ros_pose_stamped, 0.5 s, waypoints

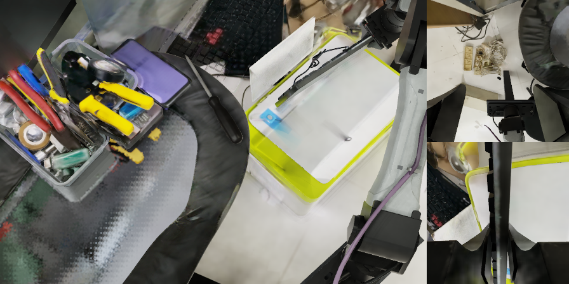R 326 -740 262, 24 -32 -92, -96 7 -28, 17. L 276 361 702, 46 1 -89, 1 -100 0, 87. Camera 36 -37 1215, 31 -26 -92, -64 -77 0
right_pose: {position: {x: 0.3261, y: -0.7400, z: 0.2616}, orientation: {x: 0.652, y: -0.730, z: 0.204, w: 0.017}}
right_gripper: {position: 0.0173}
left_pose: {position: {x: 0.2759, y: 0.3606, z: 0.7023}, orientation: {x: -0.971, y: -0.002, z: -0.238, w: 0.002}}
left_gripper: {position: 0.0870}

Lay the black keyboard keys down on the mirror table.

right_pose: {position: {x: 0.3296, y: -0.7431, z: 0.2868}, orientation: {x: 0.654, y: -0.725, z: 0.215, w: 0.010}}
right_gripper: {position: 0.0000}
left_pose: {position: {x: 0.2757, y: 0.3605, z: 0.7025}, orientation: {x: -0.971, y: -0.002, z: -0.238, w: 0.002}}
